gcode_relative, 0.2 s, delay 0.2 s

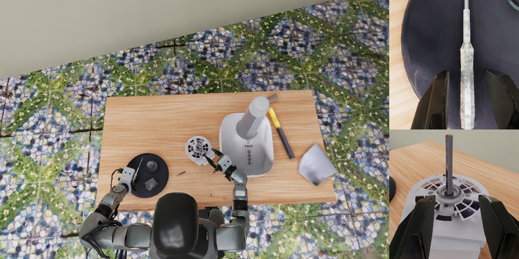R 321 -97 142, 68 72 -14, 72 -69 -1, 37. L 224 262 34, 50 -16 -85, -31 -95 0, 30. Camera 66 -42 1169, 34 1 -94, 0 -100 -1

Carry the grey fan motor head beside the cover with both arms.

T1 G91 G1 X0.9 Y-0.7 Z0.4 A-0.2 B0.0 C-0.5 S37.9
T2 G91 G1 X-0.2 Y0.9 Z30.3 A0.1 B-0.2 C-0.2 S33.0
